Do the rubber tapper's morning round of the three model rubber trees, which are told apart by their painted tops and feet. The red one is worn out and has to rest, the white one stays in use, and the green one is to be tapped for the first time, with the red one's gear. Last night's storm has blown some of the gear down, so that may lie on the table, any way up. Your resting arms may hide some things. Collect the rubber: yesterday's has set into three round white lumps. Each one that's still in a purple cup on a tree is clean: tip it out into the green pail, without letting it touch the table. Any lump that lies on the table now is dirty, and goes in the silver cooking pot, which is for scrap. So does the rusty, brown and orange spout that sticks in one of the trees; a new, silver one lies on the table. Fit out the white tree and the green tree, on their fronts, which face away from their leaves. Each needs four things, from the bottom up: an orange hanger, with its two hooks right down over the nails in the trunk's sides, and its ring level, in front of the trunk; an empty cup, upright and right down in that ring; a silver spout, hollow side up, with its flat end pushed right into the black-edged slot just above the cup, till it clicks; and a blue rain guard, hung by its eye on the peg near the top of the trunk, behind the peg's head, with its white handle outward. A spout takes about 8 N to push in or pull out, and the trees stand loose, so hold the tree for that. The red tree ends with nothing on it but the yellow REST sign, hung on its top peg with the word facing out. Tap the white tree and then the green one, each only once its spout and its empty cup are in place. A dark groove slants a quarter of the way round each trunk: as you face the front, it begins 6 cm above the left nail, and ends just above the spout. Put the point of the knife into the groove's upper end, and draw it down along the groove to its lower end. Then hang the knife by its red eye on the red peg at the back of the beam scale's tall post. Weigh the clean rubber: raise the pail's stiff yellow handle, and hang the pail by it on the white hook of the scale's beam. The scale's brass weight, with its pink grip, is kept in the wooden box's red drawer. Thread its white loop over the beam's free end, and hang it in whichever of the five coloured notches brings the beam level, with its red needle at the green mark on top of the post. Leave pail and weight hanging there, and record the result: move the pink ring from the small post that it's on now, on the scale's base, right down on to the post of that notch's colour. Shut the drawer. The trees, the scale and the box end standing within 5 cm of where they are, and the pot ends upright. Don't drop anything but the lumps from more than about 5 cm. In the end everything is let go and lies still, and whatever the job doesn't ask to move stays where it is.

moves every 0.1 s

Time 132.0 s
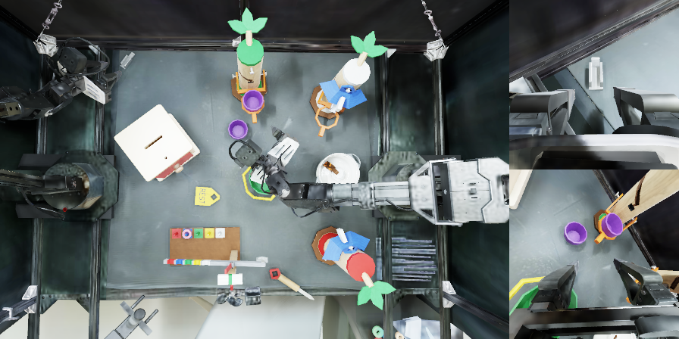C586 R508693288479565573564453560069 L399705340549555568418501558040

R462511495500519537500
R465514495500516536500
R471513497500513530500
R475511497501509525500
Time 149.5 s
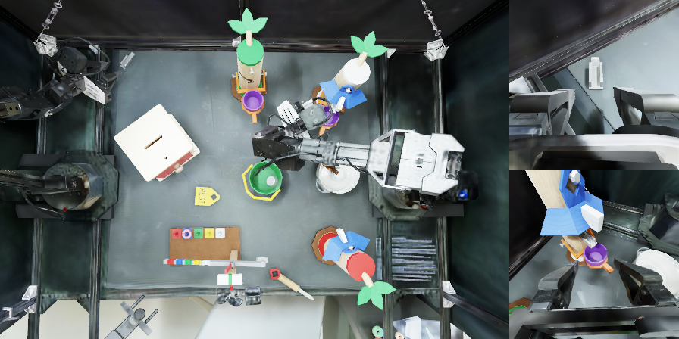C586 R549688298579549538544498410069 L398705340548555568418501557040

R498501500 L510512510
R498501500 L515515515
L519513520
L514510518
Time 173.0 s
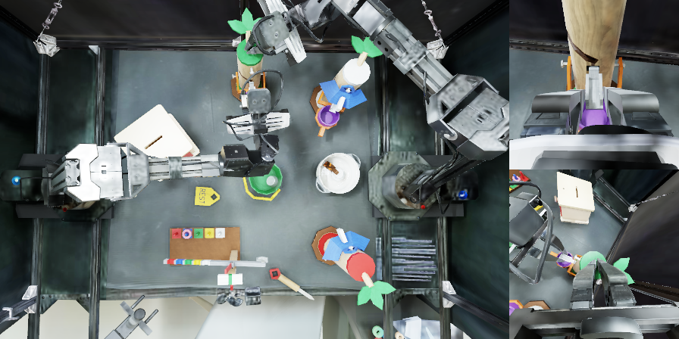C586 R496653330429569487450463579000 L500682313490550586401503487017

R511551497494498488500 L499499506
R511552498494499488500 L500498504
R511551497494498488500 L500497504
R511551498495499488500 L499498504
R511551498495499488500 L500498504
R512551498495499488500 L499497505
R511551497494499488500 L500498504
R511551497495498488500 L500498504
R511551498495499488500 L499498504
R511551497494499488500 L500498504
R511551497494498488500 L499497504
R511551497494498488500 L500498504
R511551498494499488500 L500497504
R511551497494499488500 L499497504
R511551497494499488500 L499498504
R511551498495499488500 L500498504
R511551497494499488500 L500498503
R511550498495499488500 L500498503
R511551498495499488500 L500498504
R511551497494499488500 L499498504
R511550498495499489500 L499498504
R511551497495498488500 L500498504
R511551498495499488500 L499498504
R511551497494499488500 L500498504
R511551497494499488500 L499498504
R511551497495498488500 L500495505501500498490
R511551497494499488500 L500491509503500497490
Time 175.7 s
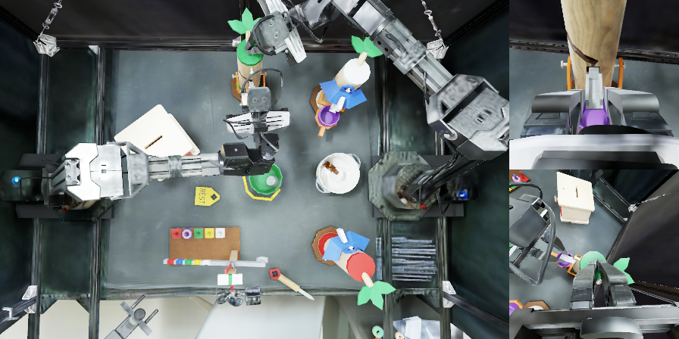C586 R496653330429569487450463579000 L500682314490551585401502487017

R511551498495499488500 L499491512504500496490
R511549498495499489500 L498493516505501496490
R511551497494498488500 L497492518505500497490
R511551498495499488500 L496491519505499498490
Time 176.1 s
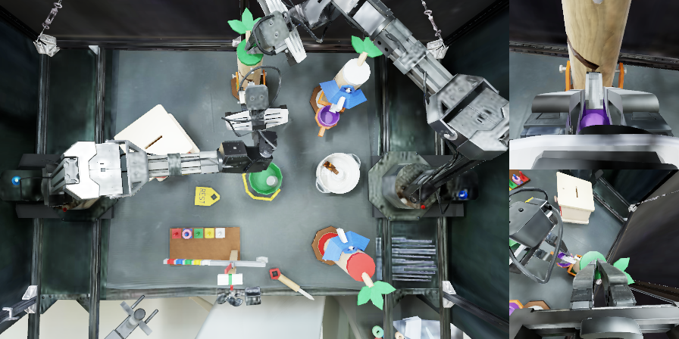C586 R496653330429569487450463579000 L500682316491549587401505487017

R511551497494498488500 L494490520504498498490
R511551497495498488500 L490489526504497499490
R511551497495498488500 L487492530504496500490
R511551497494498488500 L485495531504495501490
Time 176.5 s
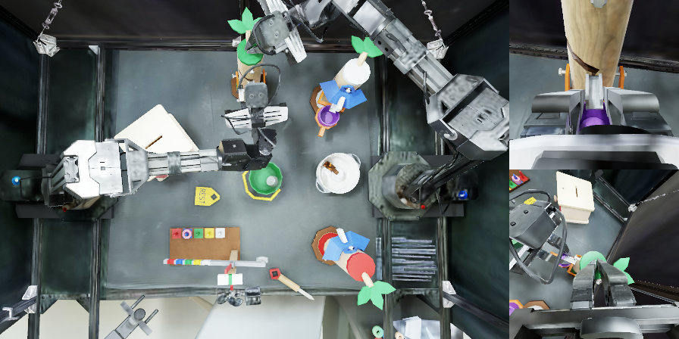C586 R496653330429569487450463579000 L500682318491548587401505487017

R511551496494498488500 L482494535504494501490
R511551496494498488500 L479494539504492501490
R511551496494498488500 L480493539504492501490
R511550496495498488500 L480494539504493501490
R511551496494498488500 L480493538504492501490
R511551496494498488500 L480493538504492501490
R511550496494498488500 L480493538504493500490
R510550495494498488500 L480494538504492501490
R511551496494498488500 L480493538504492501490
R511552495494498488500 L480493538504493501490
R510550495494498488500 L480493538504492500490
R510551495494498488500 L480493538504492501490
R511551496494498488500 L480494537504492501490
R511550496495498488500 L480494537504492501490
R511551495494498488500 L480494537504492501490
R510551495494498488500 L480493537504493501490
R511551495494498488500 L480493537504492501490
R511553495493498488500 L485494530503494500490
R512554495493498488500 L489495524501496499490
R512554495493498488500 L494495516501497499490
R512554495493498487500 L498495507501499499490
R512553495493498487500 L499495506501499499518
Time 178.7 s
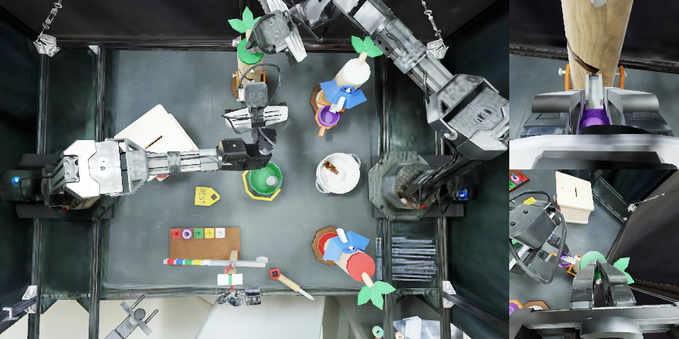C586 R496653330429569488451463579000 L500682318491548587401505487019

R512553495493498488500 L499495506501499499518
R512553496493498488500 L500496505501500499513
R512554495493498487500 L500496501
R511548496494498489500 L502492496500501498500
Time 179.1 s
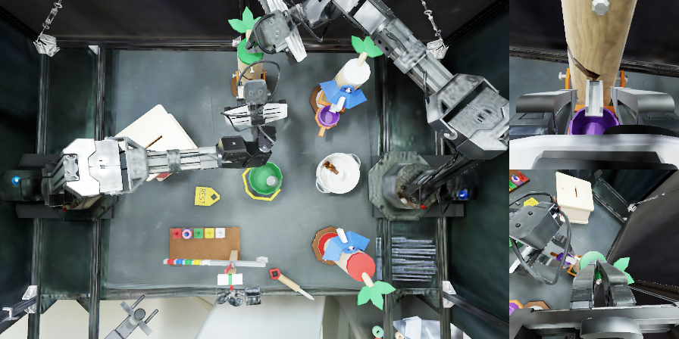C586 R496653330429569487451463579000 L500682319491547588401506487034

R509543497495499490500 L504488493
R507533497496499492500 L505482482
R505523498498499494500 L505478473
R503512499499499497500 L505479471
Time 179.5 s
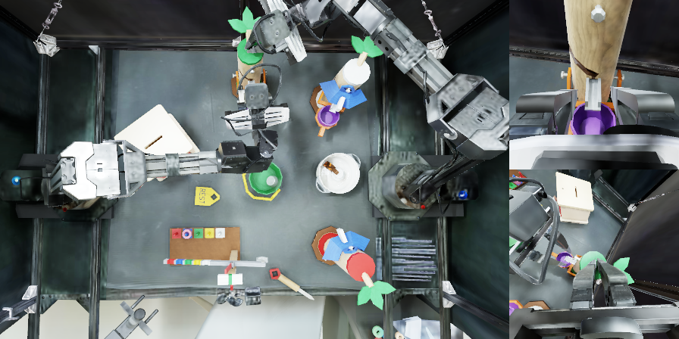C586 R496653330429569487451463579000 L500678315491547588401506487034

R501503500500500499500 L504482476
R501494500 L502488486
R502486500501500499500 L501492494
R501479500 L500494498
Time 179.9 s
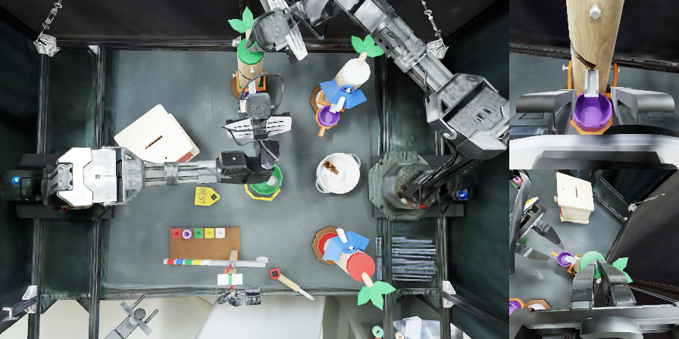C586 R496651330429570487450464579000 L501676310492547588401506487034

R501476501500500499500 L501494499
R500478501 L499500499
R500484500 L497504501500500501500
R500491501 L497502501
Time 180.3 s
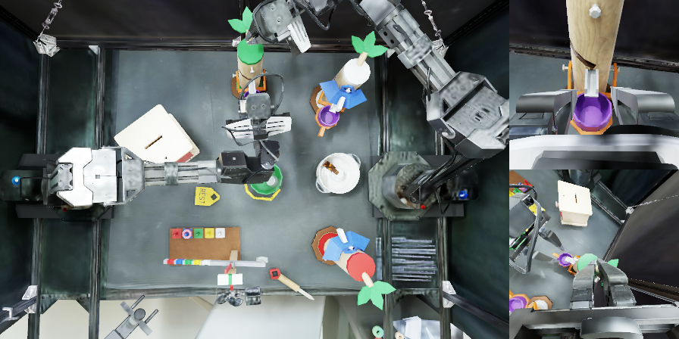C586 R496644330430570487450464579000 L501676310492548588401506487034

R500497500 L497502501
L497501501
L498502501
L498502501
L498501501
L498501501
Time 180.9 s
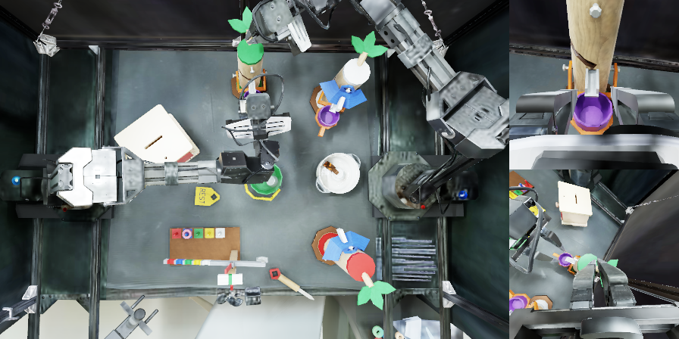C586 R496643330430570487450464579000 L501676310492548588401506487034

L498502501
hold
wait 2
L491498505499499501500
R501499500 L484497508497499502500
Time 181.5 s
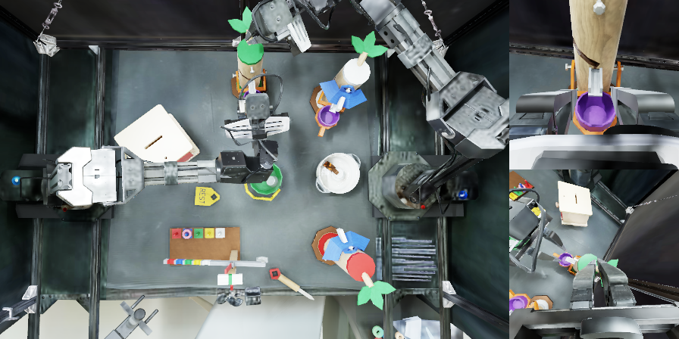C586 R496643330430570487450464579000 L499677311491548587401504487034

L466491515494498503500
L452487519491499504500
R502499490501497499500 L435484523488499504500
R502500480503494497500 L424485524486499504500
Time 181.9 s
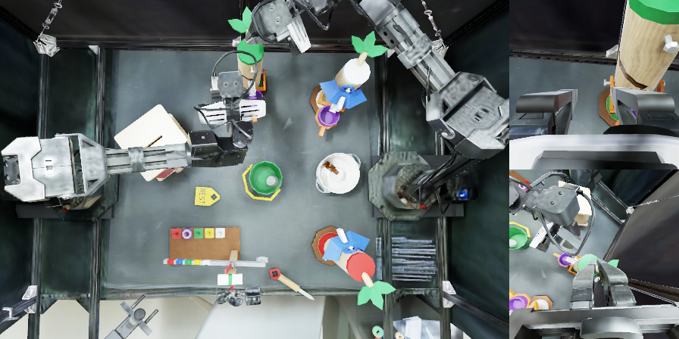C586 R496644329431571487449465578000 L481673317487557581401498486034

R505504459506486494500 L418487522486498502500
R508506441508480491500 L416488520486498501500
R511509425510474489540 L417491516487499500500
R514513416511471488540 L416492515488498499500
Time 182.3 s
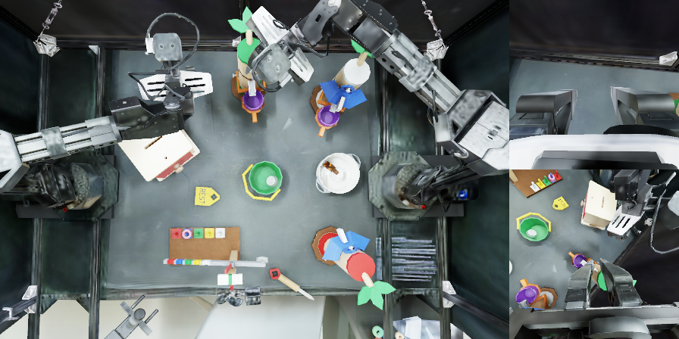C586 R498647309443580479428464559020 L451667325485569571401495485034

R518515412511469488535 L421494511490498497500
R520516411510468488516 L425497510492497497500
R522517414510467489505 L439499506494497497500
R524519416509467489500 L450501504495497497500
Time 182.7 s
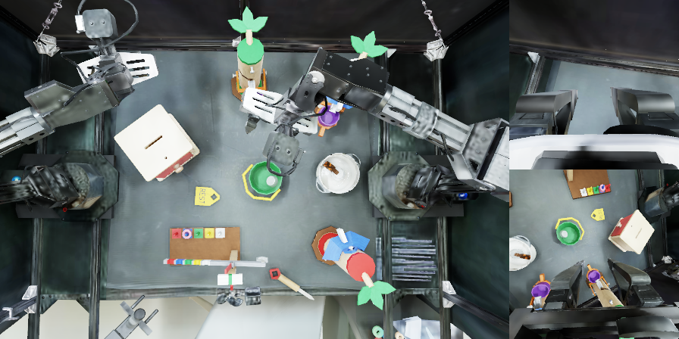C586 R503652277465589471407470522045 L425663328486575565402498481034

R526519416508467491500 L468503502497499498500
R527519417508466491500 L479504501
R528520418507466492500 L492506500
R530521418506465493500 L498507500
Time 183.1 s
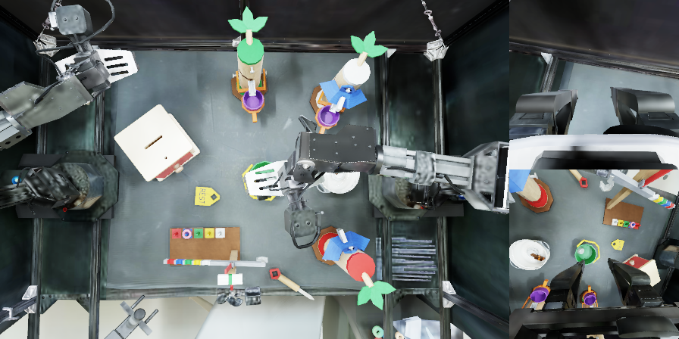C586 R510658246486594469404479480045 L418663328487576564402500480034

R530526421505466493500 L501507500
R530529422505466493500 L502506500
R527533423504468493500 L503507500
R524537424503468494500 L504505500
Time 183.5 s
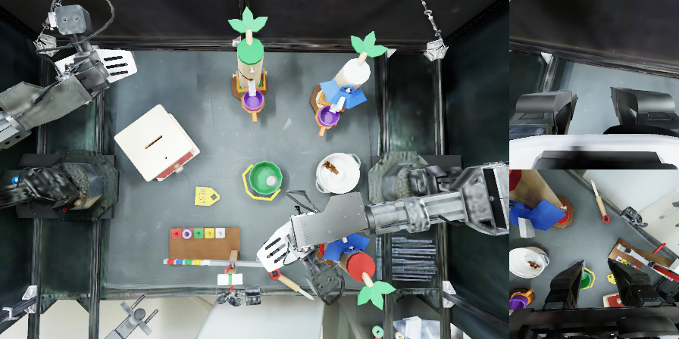C586 R519666216503596472419486443045 L418663328487576564402500480034

R519547429502473493500 L504505500
R514555434502477492500 L504505500
R508559443502482492500 L505505500
R503560450502485492500 L505505501
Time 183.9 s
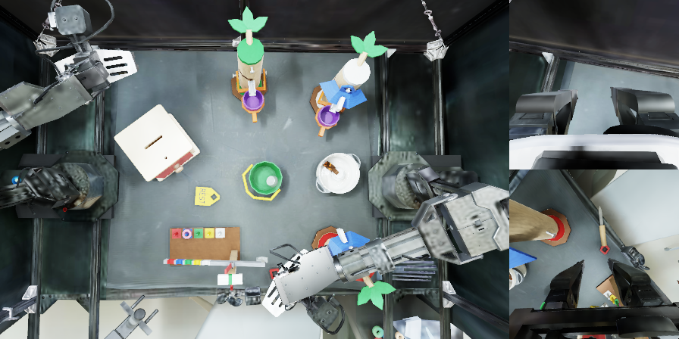C586 R524685193519595477436494423045 L417663328487576564402500480034

R502553462501489493500 L505505500
R501545471501491495500 L505505500
R501532481500494497500 L505504500499501500500
R500522489500496498500 L504501500
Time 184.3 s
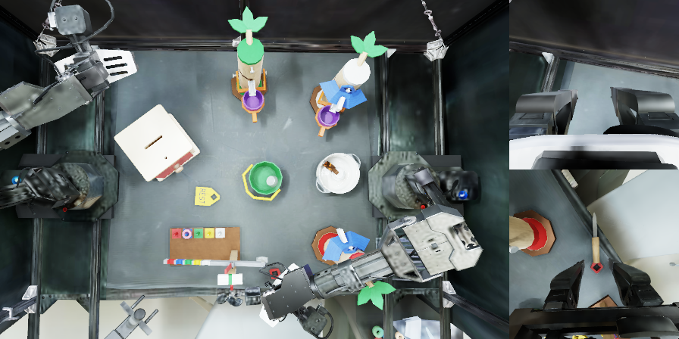C586 R524699182527594480443498418045 L417662328487576564402500480034

R500510495 L504502500
R500504499 L504503500
L504504500
L505504501
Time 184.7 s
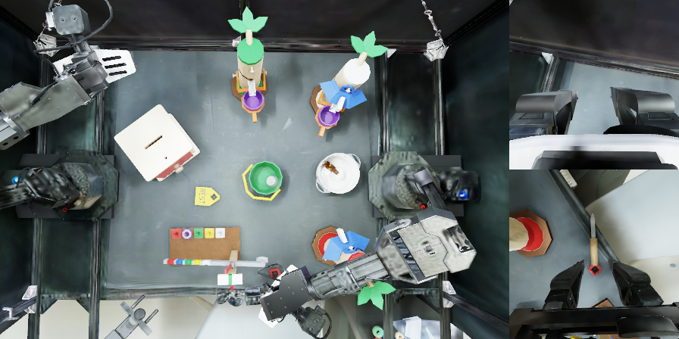C586 R524701182527594480444499417045 L417662328488575564402501480034

L505504501
L504505501
L504504501
L504505501
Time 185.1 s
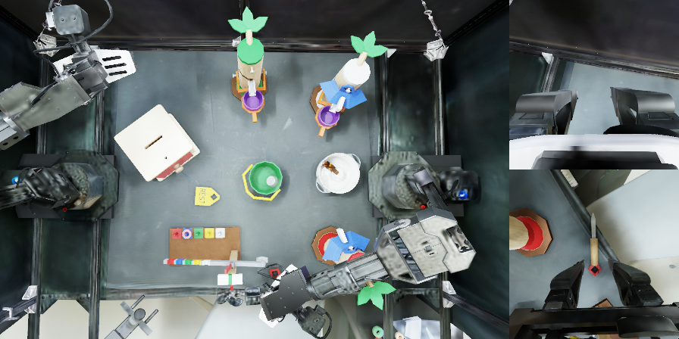C586 R524701182527594480445499417045 L417662328488576564402501480034

L504504501
L505505501
L504504501
L505505500
L504505501
L505504501
L504505501
L504504501
L505505501
L504504501
L504505501
L505504501
L504505501
L504505501
L504505501
L505505501
L504505501
L504504500
L504504501
R504509500501500499500 L504504501
R509519500 L504504501
R513527499 L504504501
R514529497501500498500 L504504501
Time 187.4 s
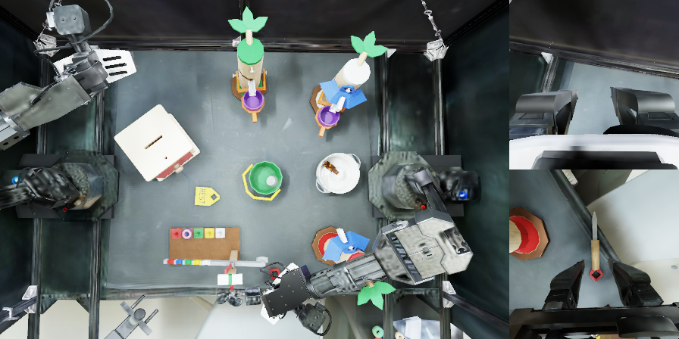C586 R526707181527594481445499417045 L417662328488576564402501480034

R510523497 L504504501
R506517497 L504504500
R504509498 L503504501
R504505500 L504503501
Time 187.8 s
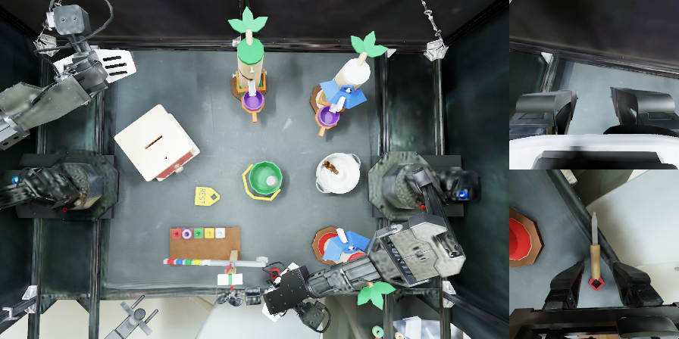C586 R527711180528594481444500417045 L417662328488576564402501480034

R504503500 L505503501
R503502500 L504504501
R503502500 L504504501
R503502500 L503504501
R503502501 L503503501
R503502500 L504504501
R503502500 L504503500
R503501500 L504503501
R502501500 L504503501
R502501501 L504503501
R502501500 L504504501
L503504500
R502501501 L503502500
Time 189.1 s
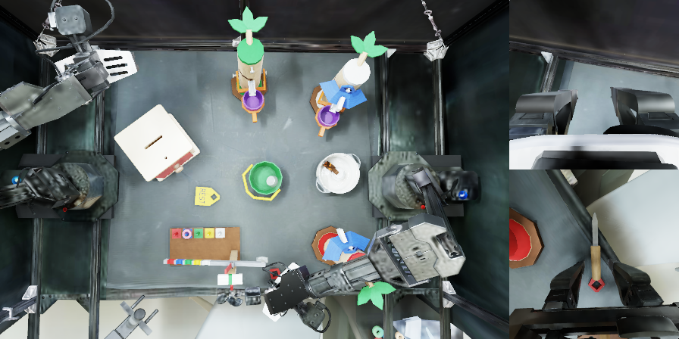C586 R527712180529594481444500417045 L417663328487576564402500480034

R502501501 L503501501
L503501501
L503501501
L503502501
R502501501 L503501501
R502501500 L503502501
L504502500
L503502500
L503501500
L502500501
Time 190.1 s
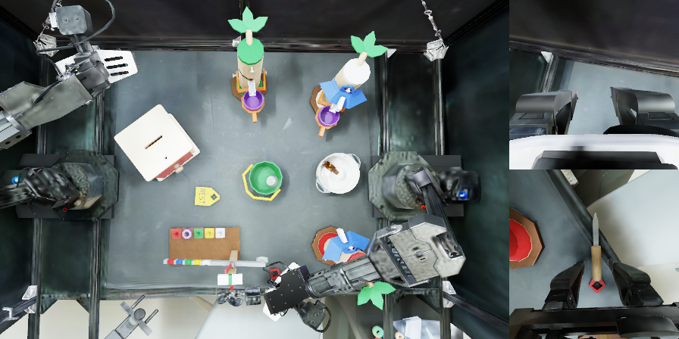C586 R528712180529594481444500417045 L418663328487576564402500481034

R499500500500500501461 L502501501
R498499500499500501461
R498500500500500501475 L502500501
R498499501500501501490 L502499501
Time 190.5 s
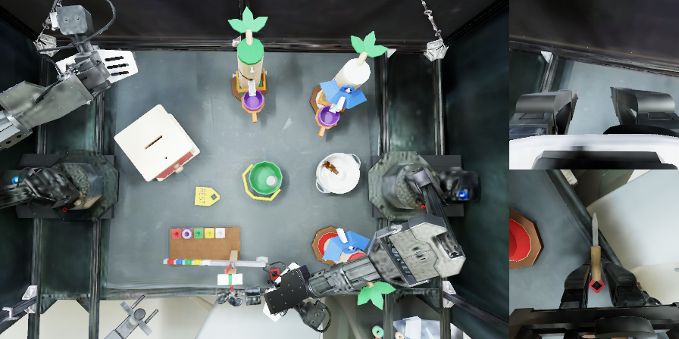C586 R527712180528594481445500417017 L418663328487576564402500481034

R499499500500501501490 L502499501
R498499501500500501490 L502499501
R499499500
R498499500
R497494500
R497489499499501501490
R496477499
R496465499
R489460500497500507490
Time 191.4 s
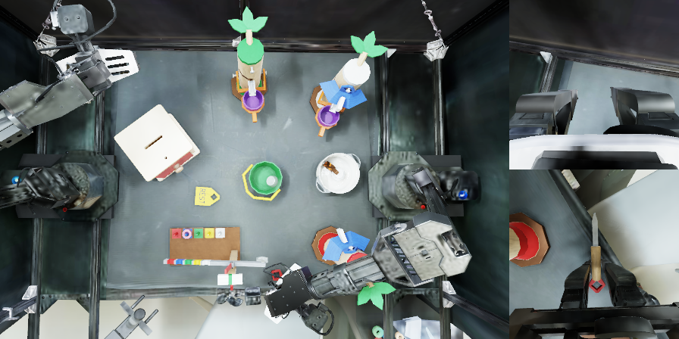C586 R528707180529594481445500416017 L418663329487576564402500481034

R483462501494499511490
R469451498489496522490
R459440497485494530490
R450429498483492537490
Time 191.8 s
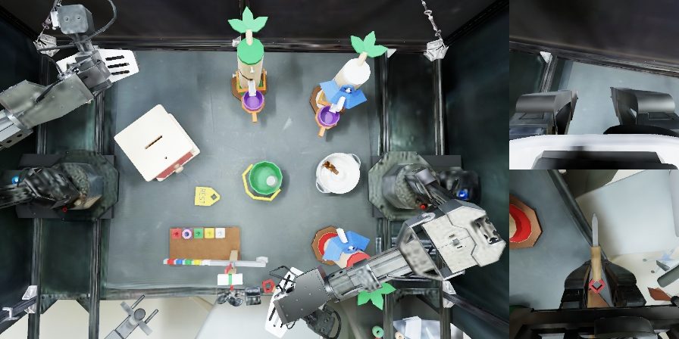C586 R519690178507595469455475414017 L418663329487576564402500481034

R446424499483491541490
R444422503485492543490
R443421506487492545490
R442425514492493545490
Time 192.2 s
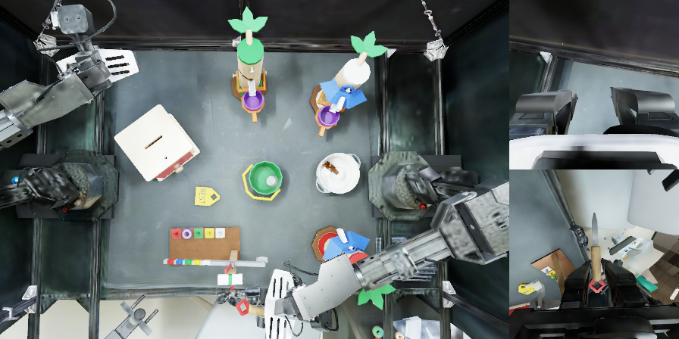C586 R501665178466581452490446417017 L418663329487576564402500481034

R442427519495495546490
R440437533500499546490
R441443543504502546490
R446458559510507543490
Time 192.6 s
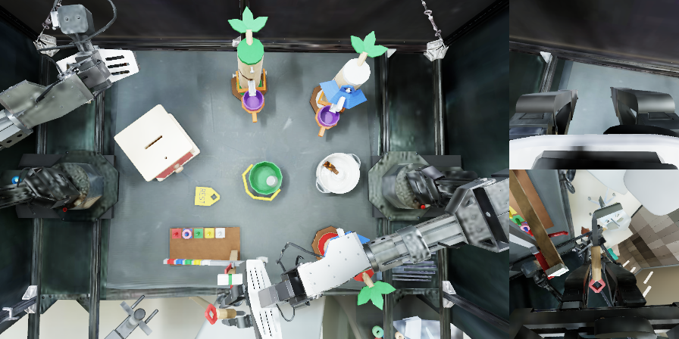C586 R482646188431553450525453415017 L418663329487576564402500481034

R452469569514512540490
R467485581519518532490
R479497589522523526490
R494506587525524518490
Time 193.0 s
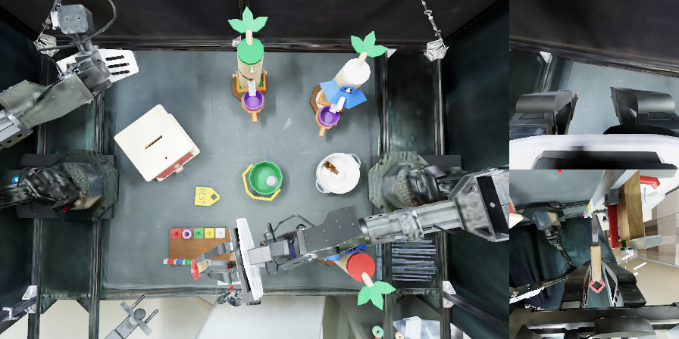C586 R471645214409533476521487403017 L418663329487576564402500481034

R500506561517519509490
R507510564516521506490
R514521574522524502490
R519529586530529499490
